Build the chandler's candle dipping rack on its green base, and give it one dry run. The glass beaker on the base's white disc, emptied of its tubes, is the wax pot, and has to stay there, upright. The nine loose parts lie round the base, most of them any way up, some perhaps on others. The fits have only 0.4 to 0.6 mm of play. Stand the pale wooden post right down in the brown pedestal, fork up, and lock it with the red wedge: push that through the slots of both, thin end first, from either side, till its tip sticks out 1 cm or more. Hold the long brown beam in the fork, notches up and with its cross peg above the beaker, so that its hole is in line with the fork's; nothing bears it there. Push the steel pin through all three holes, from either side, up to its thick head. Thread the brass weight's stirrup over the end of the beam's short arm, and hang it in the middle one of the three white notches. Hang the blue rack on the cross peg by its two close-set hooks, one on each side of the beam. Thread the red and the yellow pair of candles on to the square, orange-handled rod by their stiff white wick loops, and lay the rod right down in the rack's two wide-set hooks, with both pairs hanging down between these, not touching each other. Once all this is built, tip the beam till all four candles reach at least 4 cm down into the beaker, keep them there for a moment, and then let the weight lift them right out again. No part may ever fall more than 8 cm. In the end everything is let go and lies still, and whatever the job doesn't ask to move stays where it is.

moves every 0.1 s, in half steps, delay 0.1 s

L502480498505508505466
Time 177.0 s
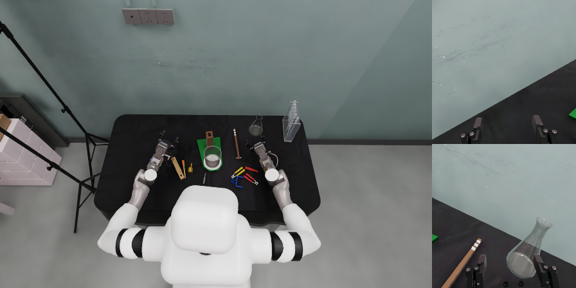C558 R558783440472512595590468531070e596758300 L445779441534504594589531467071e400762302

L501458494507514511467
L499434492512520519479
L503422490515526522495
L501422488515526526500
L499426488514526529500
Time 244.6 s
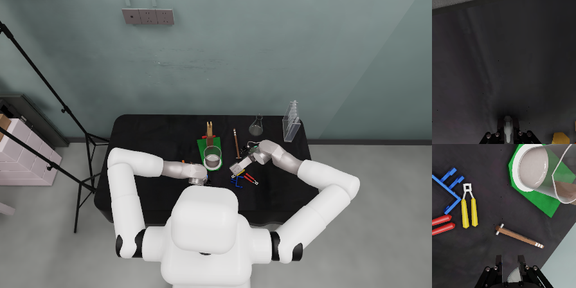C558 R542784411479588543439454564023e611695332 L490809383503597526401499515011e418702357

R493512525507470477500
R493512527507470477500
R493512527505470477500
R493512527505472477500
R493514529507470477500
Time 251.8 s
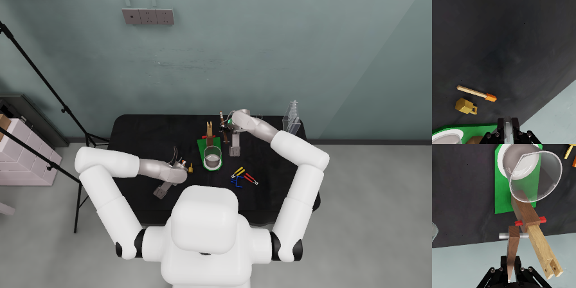C558 R516759432478588542402481489010e585684349 L454784395480581555422453541011e401681346

R461448497499500508492 L485474524511514511490
R449434496499498510492 L477470529514514514490
R470458500499498506492 L486482516507508509490
R461472497499498510492 L487474524511512511490e483510492
R442474491496498517492 L485460540520520518490e478514489
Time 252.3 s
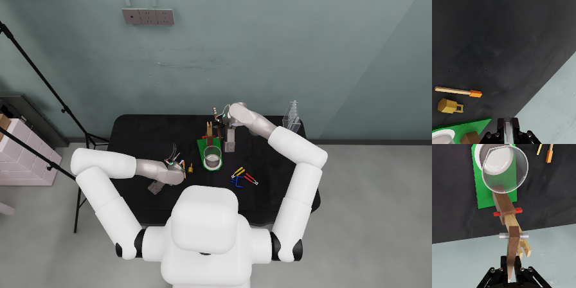C558 R508749431473588539404475488010e582680350 L450779399479575562430444544011e400680344

R453480494497498512492 L489476526513512510490
R478502501499498506492 L495478525513512510490
R486518500 L495466539520518516490
R492514499 L497462543524520519490e490516499
R496504500e502510502 L503464542525522521490e490524501
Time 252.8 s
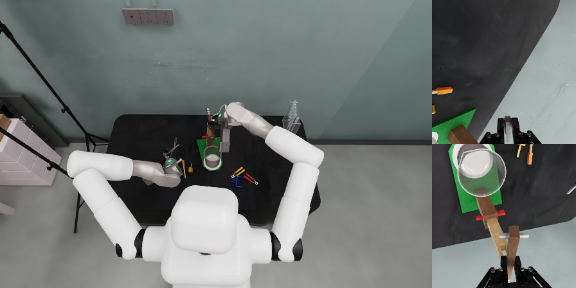C558 R500749430465586537406467488010e580682351 L448769410481558579448426542011e397681343

R498498502 L509472539522520517490
L513472541524518517490
R500496502 L517474540524518519490e503530512
R500496502 L521476540527518521490e499540512
R500496502 L523482538526516517490
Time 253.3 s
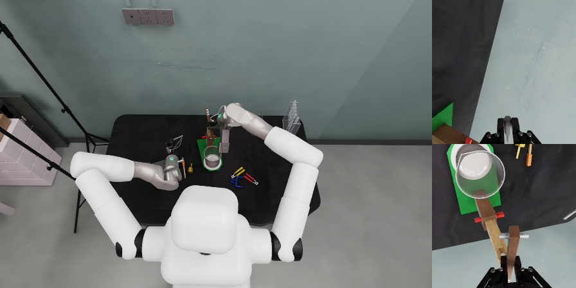C558 R499749429465586537406467488010e580683351 L452760421490535593471409530011e397686344

L529484537526518517490
L534486534526518519490e517536520
L536488534527516521490e514546518
L542494531526514519490
L548494530528516519490
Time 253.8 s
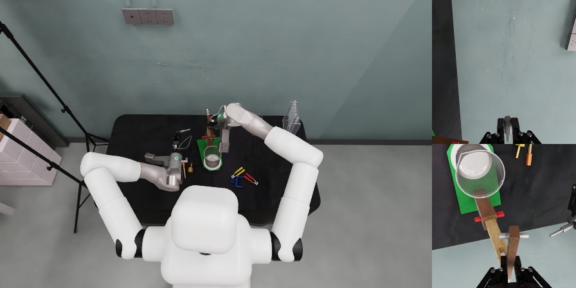C558 R499749429465586537406467488010e580683351 L459756429500512599489401512011e400694348

L549500524522512513490
L543504519513506508490e518548512
L540500515511504505490e507552505
L524502513506500501490
L519502510504500502490
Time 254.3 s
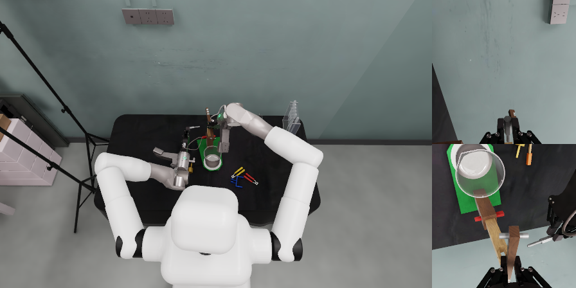C558 R499749430465586537406467488010e580683351 L471755435510494599500400494011e408704353

L521498508
L519498506504500502490e500528498
L517496506e498528496
L509502507
L511498507
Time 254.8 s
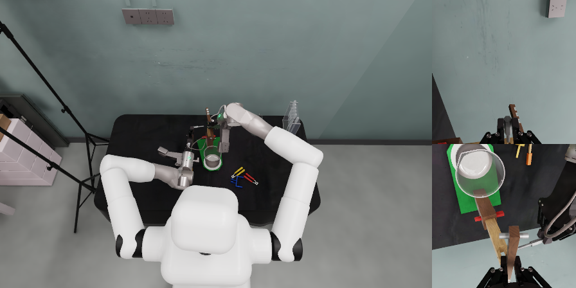C558 R499749430465586537406467488010e580683351 L476755436510491599502400491011e410708354

L515498504
L508500503
L504498503
hold
hold
